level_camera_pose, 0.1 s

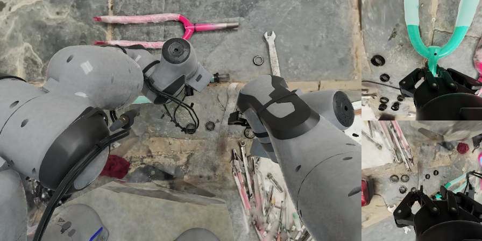R 100 830 44, -45 89 -3, -88 -44 18, 61. L -58 978 208, 4 100 0, -10 1 99, 26. Camera 993, -9 99 7, 100 9 0
R525708261455589497412456518061 L485745302504600500490501599026

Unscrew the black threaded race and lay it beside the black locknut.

R525708261455589497412456518060 L484748302500600500492500600007
